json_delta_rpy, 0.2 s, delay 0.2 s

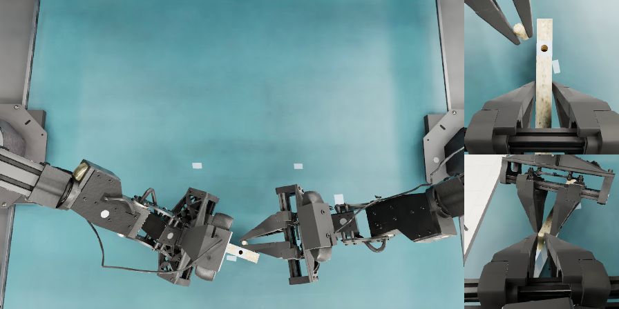R -159 -23 111, -15 93 -34, 99 12 -11, 6. L -162 35 51, -18 -55 -82, -95 32 -1, 16. Camera -159 12 797, 21 -1 -98, 1 -100 1

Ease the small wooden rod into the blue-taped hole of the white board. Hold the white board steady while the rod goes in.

{"right": {"position": {"x": -3.9, "y": 1.2, "z": -4.0}, "rotation": {"roll": 1.8, "pitch": -1.7, "yaw": 0.1}, "grip": 0.03}, "left": {"grip": 0.15}}
